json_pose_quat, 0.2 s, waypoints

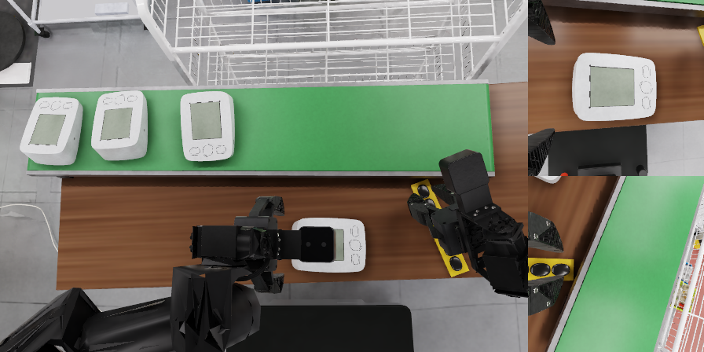R 424 -204 89, 46 17 -87, 35 -94 0, 30. L 341 47 96, 2 -22 -97, -100 4 -3, 98. Camera 309 -12 905, 19 11 -98, -2 -99 -12
{"right": {"position": [0.424, -0.204, 0.089], "rotation": [0.045, -0.952, -0.171, -0.252], "gripper": 0.030}, "left": {"position": [0.341, 0.047, 0.096], "rotation": [0.069, 0.688, -0.717, 0.089], "gripper": 0.098}}

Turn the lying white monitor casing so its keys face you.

{"right": {"position": [0.431, -0.210, 0.089], "rotation": [0.038, -0.958, -0.158, -0.238], "gripper": 0.031}, "left": {"position": [0.343, 0.049, 0.095], "rotation": [0.075, 0.697, -0.710, 0.073], "gripper": 0.097}}
